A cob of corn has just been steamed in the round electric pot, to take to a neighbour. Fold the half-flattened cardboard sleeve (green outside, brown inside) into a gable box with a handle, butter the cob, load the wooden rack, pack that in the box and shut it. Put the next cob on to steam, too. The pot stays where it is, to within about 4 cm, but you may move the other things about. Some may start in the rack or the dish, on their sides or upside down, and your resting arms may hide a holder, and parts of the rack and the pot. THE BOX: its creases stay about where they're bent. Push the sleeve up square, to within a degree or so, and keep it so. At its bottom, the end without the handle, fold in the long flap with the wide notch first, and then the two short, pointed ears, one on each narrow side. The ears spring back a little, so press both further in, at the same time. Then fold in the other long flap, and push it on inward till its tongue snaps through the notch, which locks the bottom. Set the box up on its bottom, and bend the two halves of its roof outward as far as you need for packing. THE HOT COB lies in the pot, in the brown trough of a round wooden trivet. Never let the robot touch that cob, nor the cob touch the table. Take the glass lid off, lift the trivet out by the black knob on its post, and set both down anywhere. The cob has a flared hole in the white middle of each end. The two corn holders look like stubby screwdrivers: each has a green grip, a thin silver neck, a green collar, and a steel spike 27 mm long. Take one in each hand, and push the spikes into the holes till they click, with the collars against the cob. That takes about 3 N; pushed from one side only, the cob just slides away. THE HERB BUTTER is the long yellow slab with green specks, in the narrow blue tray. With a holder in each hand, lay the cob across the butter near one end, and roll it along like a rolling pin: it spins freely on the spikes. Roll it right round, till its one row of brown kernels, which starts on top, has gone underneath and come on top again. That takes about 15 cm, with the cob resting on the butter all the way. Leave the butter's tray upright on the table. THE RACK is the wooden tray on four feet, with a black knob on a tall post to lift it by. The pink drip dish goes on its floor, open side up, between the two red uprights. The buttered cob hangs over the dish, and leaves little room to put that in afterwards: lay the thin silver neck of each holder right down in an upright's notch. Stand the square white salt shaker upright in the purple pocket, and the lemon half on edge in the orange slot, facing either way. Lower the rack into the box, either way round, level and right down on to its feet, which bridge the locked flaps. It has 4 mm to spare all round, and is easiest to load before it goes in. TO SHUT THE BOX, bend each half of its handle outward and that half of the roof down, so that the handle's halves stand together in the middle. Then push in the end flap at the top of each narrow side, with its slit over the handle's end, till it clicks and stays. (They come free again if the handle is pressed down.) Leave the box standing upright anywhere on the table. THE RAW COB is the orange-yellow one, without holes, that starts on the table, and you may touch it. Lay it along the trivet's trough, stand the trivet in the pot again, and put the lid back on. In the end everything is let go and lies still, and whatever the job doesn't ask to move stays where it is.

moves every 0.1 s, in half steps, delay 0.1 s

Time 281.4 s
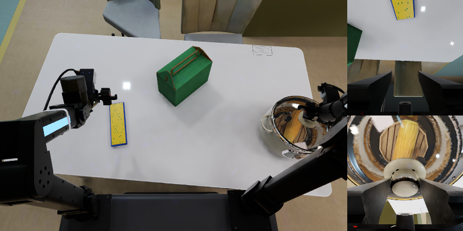C566 R623676323506597525404499530043 L428669346500572570400501500049

R508486510506500496490
R508484510506500496490
R508484510506500496490
R508484510506500498490
R508484510506500498490
R508484510506498496490
R508484510506498496490
R508484510506500496490
R508484510506500496490
R508484510506500496490
R508484510506500496490
R508484510506500496490
R508484510506498496490
R508484510506498496490
R508486508506498498490
R508486508506500498490
R506486508506500498490
R506486510506498498490
R506486510506498498490
R506486510506498498490
R506486510506500498490
R506486510506500498490
R506486510506498498490
R505500514506498496490
R505512518508498496490
R505518516508498496490
R504516510
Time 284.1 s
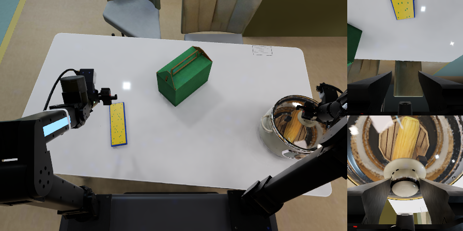C566 R623679324507596526404499529043 L428669346500572570400501500049

R507506512506500498490
R509500516506500496490
R511498519508500496490
R513498519508500494490
R511498517508500496490
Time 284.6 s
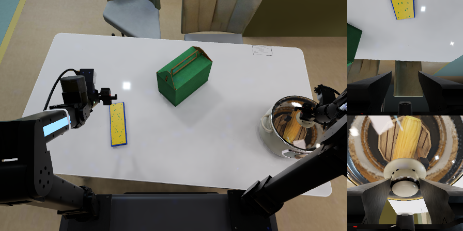C566 R624681326509595528404500529044 L428669346500572570400501500049

R507498512506500496490
R506498510508500494490
R506498508510498492490
R502504500504498496490
R500510494498500498490
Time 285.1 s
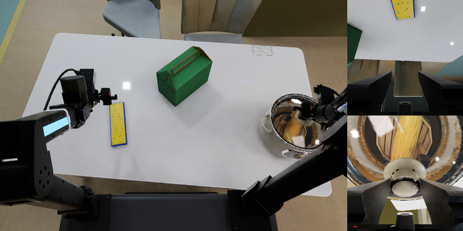C566 R624682327510594532405500530044 L428669346500572570400501500049

R500508494496500500527
R502506494496500498527
R500506494498498500523
R500504496498498500505
R498504496
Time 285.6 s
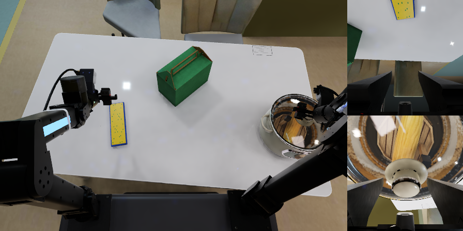C566 R624683327511594532405501530069 L428669346500572570400501500049

R498504496
R498504496
R498504496
R498502496
R498500496
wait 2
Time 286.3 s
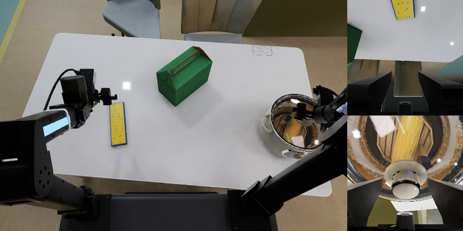C566 R624683326510594531404501529069 L428669346500572570400501500049

R496486496
R492470492
R486444489
R479428487502500500500
R440442489514492501500
R402464491524486501500
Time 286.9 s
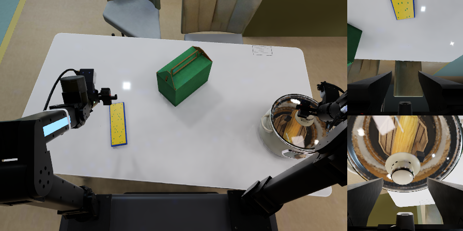C566 R619671324511593534404501528069 L428669346500572570400501500049

R380482496532482504500
R384482502536482500500
R386482505536484500500
R386482507536484500500
R386482505536484500500
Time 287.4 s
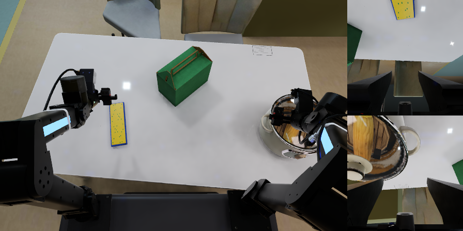C566 R590668321504583556401496513069 L428669346500572570400501500049

R386480503536484502500
R386480503536484502500
R386480503536486502500
R402482501532490502500
R418480502530492501500
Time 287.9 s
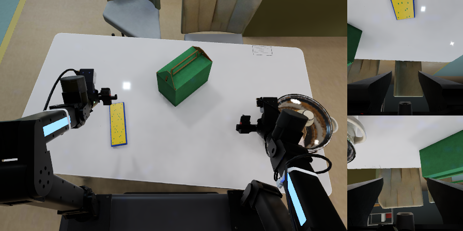C566 R561665320492565575400494495069 L428669346500572570400501500049

R438482505524496499500
R450484504520498501500
R472486505514500501500
R484488505512502501500
R494490506508502500500
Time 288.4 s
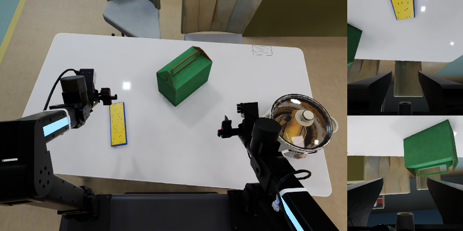C566 R549664320488556582401495489069 L428669346500572570400501500049

R500492504506504500500
R504492504
R504492504
R502492504
R502492502
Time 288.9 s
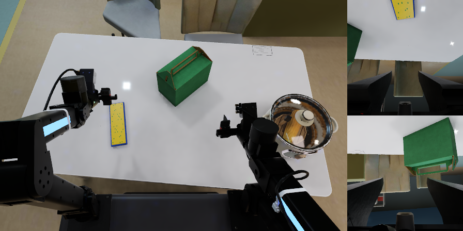C566 R549664320489555582401495490069 L428669346500572570400501500049

R502492502
R502494502
R502496502
R502496502
R504496502
R502496502
R502496502
R502496502
R502496502
R502496502
R502496502
R502496502
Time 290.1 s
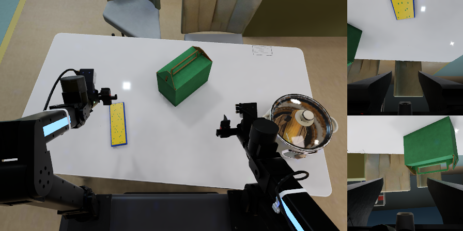C566 R549663320489555583401495490069 L428669346500572570400501500049

R502496502
hold
hold
hold
hold
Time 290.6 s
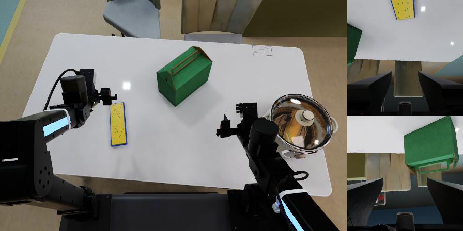C566 R549663321489554583401495490069 L428669346500572570400501500049

hold
hold
hold
hold
hold
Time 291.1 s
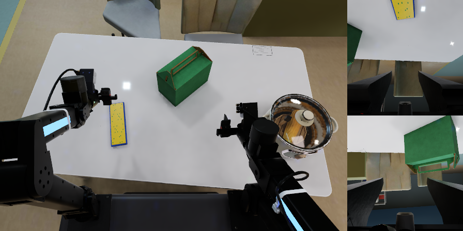C566 R550663321490554584401495491069 L428669346500572570400501500049

hold
hold
hold
hold
hold
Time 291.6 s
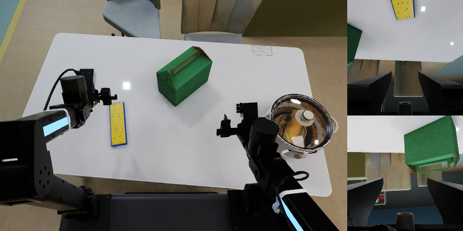C566 R550663321490554584401495491069 L428669346500572570400501500049

done
